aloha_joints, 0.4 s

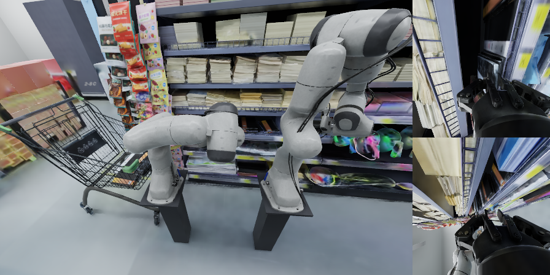R joints -97 0 36 -156 64 100 111, 322 -434 165, 62 70 -35, -23 -26 -94, 35. L joints 63 -72 -128 -152 -39 214 -151, 465 42 85, 93 1 -37, -37 1 -93, 23. Camera -526 -7 689, 80 11 -58, 10 -99 -6
[1.104, -1.253, -2.239, -2.654, -0.677, 3.739, -2.630, 0.27, -1.696, 0.002, 0.624, -2.726, 1.110, 1.745, 1.944, 0.40]

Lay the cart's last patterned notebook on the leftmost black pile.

[1.080, -1.225, -2.238, -2.671, -0.692, 3.728, -2.626, 0.27, -1.696, 0.002, 0.624, -2.726, 1.110, 1.745, 1.944, 0.40]
